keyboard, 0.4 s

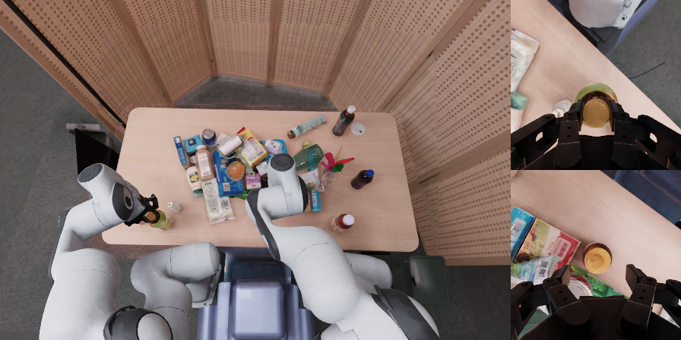R 101 995 244, 7 99 -12, -84 0 -54, 67. L -396 969 184, 16 97 -18, -74 0 -67, 29. Camera 1154, 0 93 36, 100 0 0

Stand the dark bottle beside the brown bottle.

R> d3 f42 s6 x40 L> a2 r35 w3 z28
